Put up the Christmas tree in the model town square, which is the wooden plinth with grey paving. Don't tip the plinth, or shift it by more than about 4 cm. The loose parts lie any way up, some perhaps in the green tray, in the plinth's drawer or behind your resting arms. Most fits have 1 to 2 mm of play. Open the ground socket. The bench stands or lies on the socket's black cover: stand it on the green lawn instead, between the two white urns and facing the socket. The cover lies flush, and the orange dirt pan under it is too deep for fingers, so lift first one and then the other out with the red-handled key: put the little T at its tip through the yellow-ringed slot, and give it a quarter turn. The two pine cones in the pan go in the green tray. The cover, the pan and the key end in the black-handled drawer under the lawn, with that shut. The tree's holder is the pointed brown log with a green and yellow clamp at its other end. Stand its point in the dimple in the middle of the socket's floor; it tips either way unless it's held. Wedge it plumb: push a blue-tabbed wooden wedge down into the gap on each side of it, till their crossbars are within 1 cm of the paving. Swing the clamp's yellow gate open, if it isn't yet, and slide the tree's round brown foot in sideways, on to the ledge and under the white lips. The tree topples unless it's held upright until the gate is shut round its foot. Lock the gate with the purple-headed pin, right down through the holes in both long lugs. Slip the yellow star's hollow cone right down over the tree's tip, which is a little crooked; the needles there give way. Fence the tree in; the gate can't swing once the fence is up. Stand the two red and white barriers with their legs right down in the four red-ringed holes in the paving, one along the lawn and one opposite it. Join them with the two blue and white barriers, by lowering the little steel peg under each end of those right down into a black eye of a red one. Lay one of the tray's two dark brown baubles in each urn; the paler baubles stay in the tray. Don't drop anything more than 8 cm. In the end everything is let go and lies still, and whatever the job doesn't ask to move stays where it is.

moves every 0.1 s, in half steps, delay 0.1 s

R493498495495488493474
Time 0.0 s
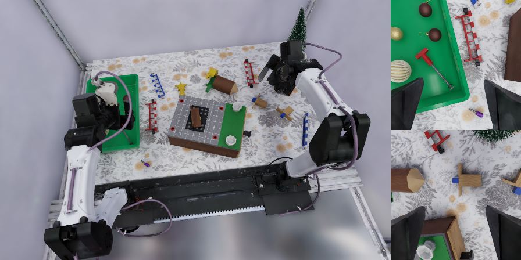C563 R573678393507581559585526454085 L428671353511561579599498488085

R483494492492476485474
R469484490487456474481
R455470493486440464500
R444458495487424458500
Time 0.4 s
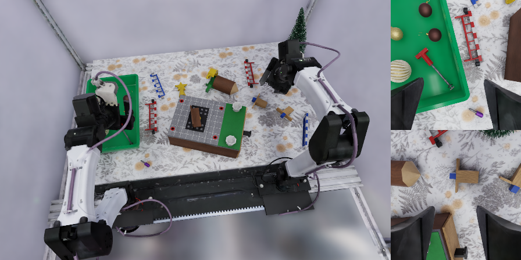C563 R569677392505583555592518465060 L428671353511561579599498488085

R445458489487418454500
R451466486486414450500
R454472482486414448500
R454478482486412448500
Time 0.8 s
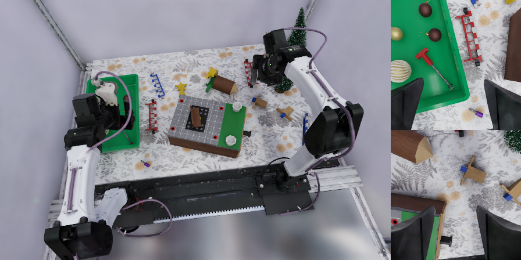C563 R559671392499586552600499504060 L428671353511561579599498488085

R454482482488412448500
R455486485490412450500
R455488487490412450500
R453488486492410451500
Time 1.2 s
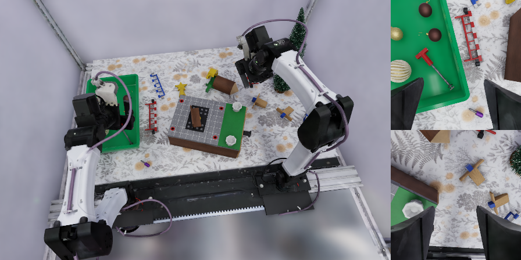C563 R550670390496589545587481545060 L428671353511561579599498488085

R449486488493410453500
R447488486493408453500
R447486488493408455500
R445486487495408455500
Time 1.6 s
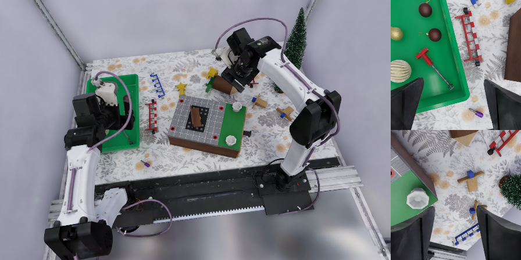C563 R540670388495592540555469577060 L428671353511561579599498488085

R443488485495408455500
R442488481495408455500
R440488479495406457500
R443490475495404455500
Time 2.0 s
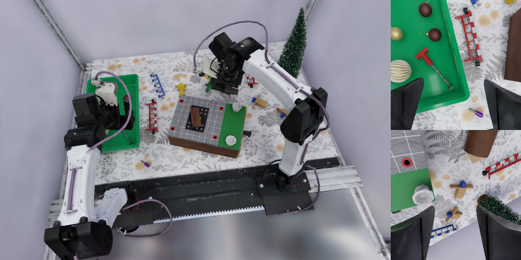C563 R529669385495593535511466593060 L428671353511561579599498488085

R445490471493400453500
R441492469493400453500
R437492468493402455500
R436496464495404457500
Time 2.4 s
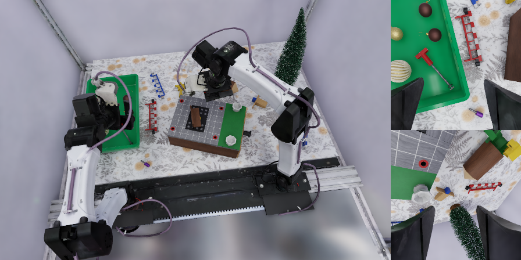C563 R518669381497595531462470588060 L428671353511561579599498488085

R434496460495404457500
R435498454495404459500
R433498452495404459500
R436502446495406461500
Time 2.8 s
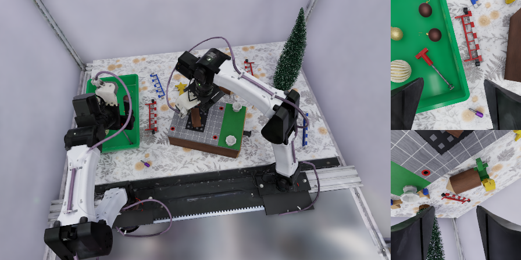C563 R506669375498596528424481562060 L428671353511561579599498488085

R436504444495406461500
R440508443496414463500
R444508443496420467500
R457522469501444478500
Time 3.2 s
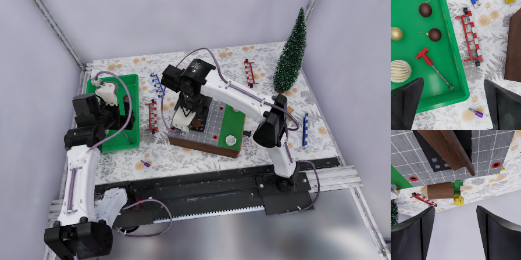C563 R495671366500597526404493526060 L428671353511561579599498488085

R468532494503464490500
R491528507503482492500
R501518506501490494500
R504496504502494496500
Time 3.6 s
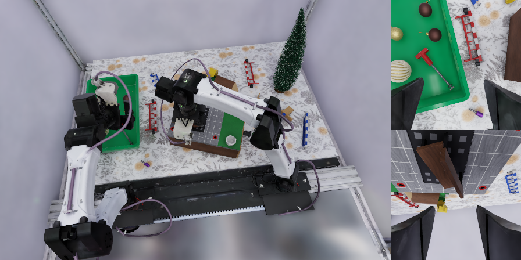C563 R491676364502597525401499513060 L428671353511561579599498488085

R506492503502494496500
R508492501
R508492501
R508492501
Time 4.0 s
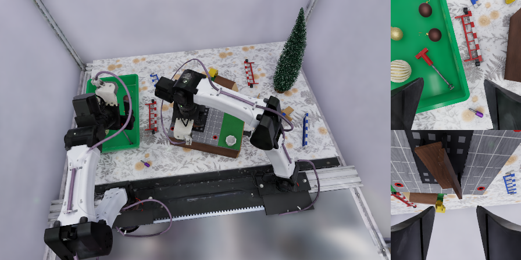C563 R491676364502597525401499511060 L428671353511561579599498488085

R508492501
R508492501
R506492501
R504494500
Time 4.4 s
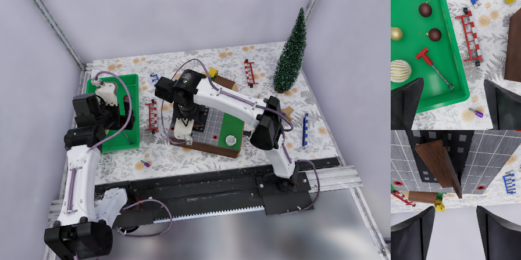C563 R491676364502597526401500510060 L428671353511561579599498488085

R504494498
R504494498
R504494498
R504494498
R504494498
R502496498
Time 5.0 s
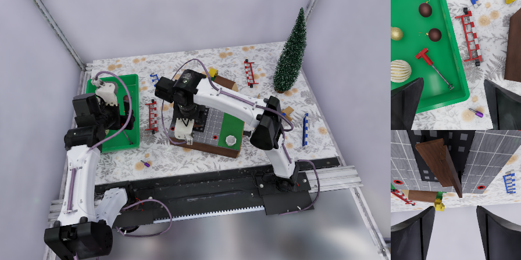C563 R491676365503597526400500510060 L428671353511561579599498488085

R502494498
R502494500
R500494500
hold
hold
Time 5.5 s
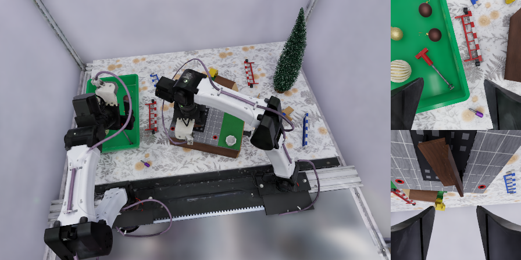C563 R492675364503597526400500510060 L428671353511561579599498488085

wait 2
R498504504501504506500
R497508508503506512500
R501514506503506512500
R505518505503508512500
R497534512503504510500
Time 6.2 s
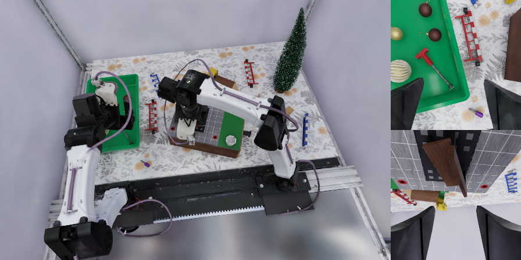C563 R494675364501596527401498510060 L428671353511561579599498488085

R490550515501502508500
R488562519501502506500
R487566521
R490558517500502504500
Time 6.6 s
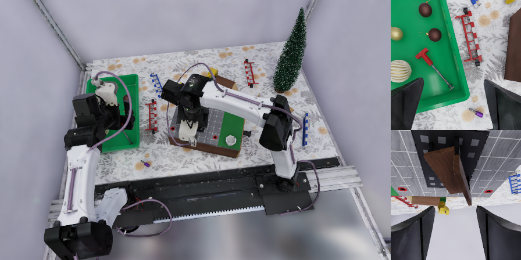C563 R495682366501596527401498512060 L428671353511561579599498488085

R492550515
R495534509498500502500
R502530502496500498500
R500520500
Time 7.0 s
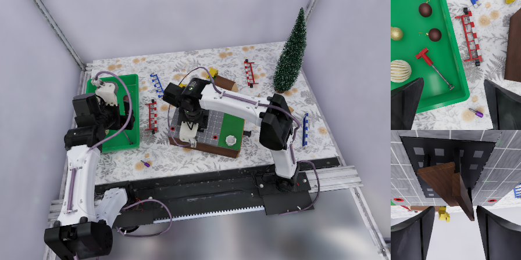C563 R495686367501596527401497513060 L428671353511561579599498488085

R500520500
R498520500
R498520500
R498520500
R498520500
R498520500
R500518500
R500516500
R498514500
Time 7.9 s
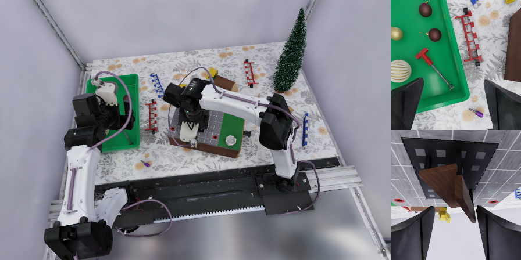C563 R495687367502596527401498513060 L428671353511561579599498488085

R498512500
R498508500
R498508500
R500506500
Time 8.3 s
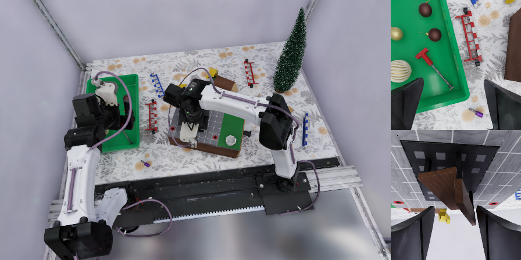C563 R495688367502596526401498513060 L428671353511561579599498488085

R500504500
hold
hold
hold
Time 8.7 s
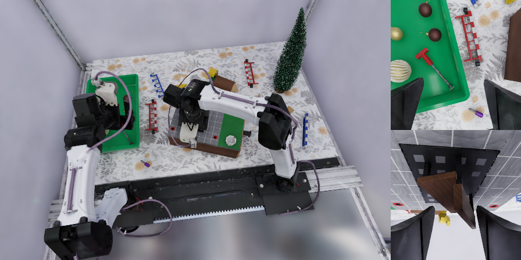C563 R495688367502597526401499513060 L428671353511561579599498488085

R500498500500500500460
R500498500500500500460
R500498500500500500460
R500498500500500500466
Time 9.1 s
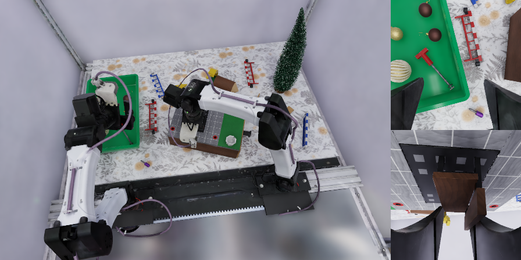C563 R495688367502597526401499513034 L428671353511561579599498488085

R500498500500500500466
R500498500500500502466
R502486498500500500490
R506472497498500498490
R506442497
